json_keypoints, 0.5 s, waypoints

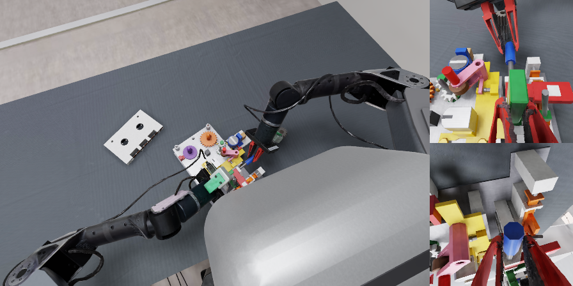R 318 -126 104, -34 43 -84, -94 -23 27, 14. L 288 -16 145, 24 -83 -50, -97 -24 -7, 11. Camera 169 76 773, 34 -15 -93, -40 -91 0
{"right": {"points": [359.6, -177.6, 204.7, 334.3, -122.6, 99.7, 302.1, -130.4, 109.0]}, "left": {"points": [258.3, 84.2, 204.7, 272.6, -19.2, 143.5, 302.5, -11.9, 145.8]}}

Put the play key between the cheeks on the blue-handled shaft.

{"right": {"points": [359.1, -174.3, 204.8, 332.5, -119.6, 100.2, 302.9, -127.0, 108.6]}, "left": {"points": [257.9, 83.9, 204.9, 277.8, -18.1, 144.0, 297.1, -13.2, 145.5]}}
